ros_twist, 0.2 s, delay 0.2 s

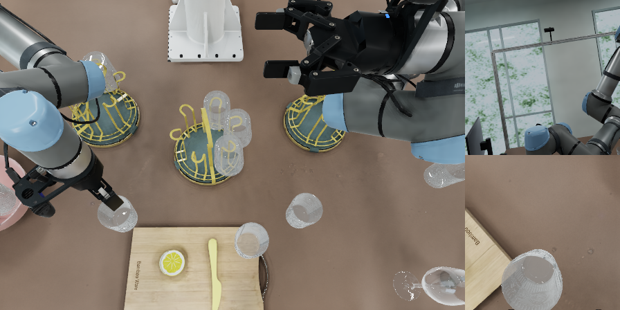R 619 -247 145, 5 4 -100, -71 -70 -6, 79. L 566 53 542, -1 -100 0, -99 1 -15, 88. Camera 834 -16 815, -40 9 -91, 7 100 7

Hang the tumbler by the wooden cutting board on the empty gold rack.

right_twist: {linear: {x: 0.016, y: -0.030, z: -0.049}, angular: {x: 0.01, y: 0.01, z: 0.00}}
right_gripper: {position: 0.039}
left_twist: {linear: {x: 0.000, y: 0.000, z: 0.000}, angular: {x: 0.00, y: 0.00, z: 0.00}}
left_gripper: {position: 0.087}
